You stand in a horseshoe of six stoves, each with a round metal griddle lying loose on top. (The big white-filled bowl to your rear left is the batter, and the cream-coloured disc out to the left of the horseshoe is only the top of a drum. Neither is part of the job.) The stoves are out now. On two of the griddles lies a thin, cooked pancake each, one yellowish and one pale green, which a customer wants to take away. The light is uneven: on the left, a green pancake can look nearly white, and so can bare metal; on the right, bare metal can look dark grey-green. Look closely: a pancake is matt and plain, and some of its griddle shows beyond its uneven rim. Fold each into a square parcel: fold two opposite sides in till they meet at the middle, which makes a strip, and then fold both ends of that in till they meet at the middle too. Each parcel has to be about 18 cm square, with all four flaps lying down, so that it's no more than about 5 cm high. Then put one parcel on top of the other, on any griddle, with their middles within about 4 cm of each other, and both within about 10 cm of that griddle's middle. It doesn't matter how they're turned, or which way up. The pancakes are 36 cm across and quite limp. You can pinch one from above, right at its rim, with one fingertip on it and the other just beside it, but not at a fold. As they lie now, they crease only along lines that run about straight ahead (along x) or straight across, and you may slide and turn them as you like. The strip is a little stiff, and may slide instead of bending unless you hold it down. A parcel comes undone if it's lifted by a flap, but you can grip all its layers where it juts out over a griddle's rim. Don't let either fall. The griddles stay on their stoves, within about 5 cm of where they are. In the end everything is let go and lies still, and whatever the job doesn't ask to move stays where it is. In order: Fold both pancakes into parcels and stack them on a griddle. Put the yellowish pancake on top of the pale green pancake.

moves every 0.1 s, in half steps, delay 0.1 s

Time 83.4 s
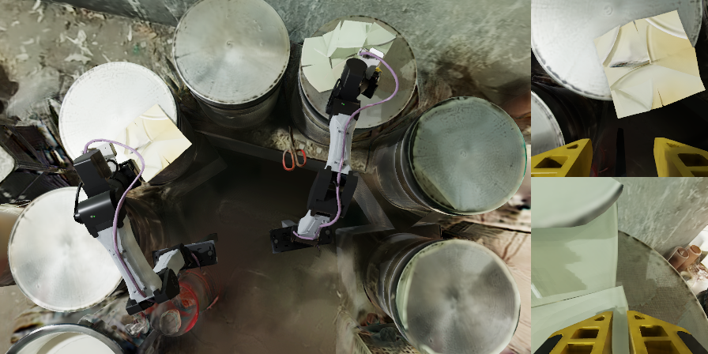C586 R587781353564550558576471442009 L409748273484591539592499540039

hold
R491504503
R469518505490488502492
R454526509485482504492
R452526511485482504492
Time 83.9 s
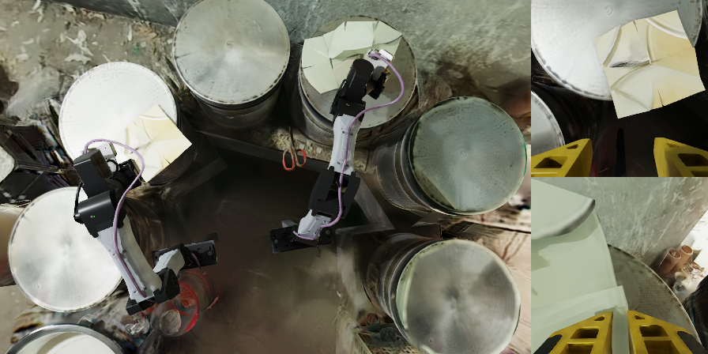C586 R592778352569545556571474434009 L409748273484591539592499540039

R452526511485482504492
R456524509486482502492
R462520508488484502492
R473516506490486502492
R481514503491490503492
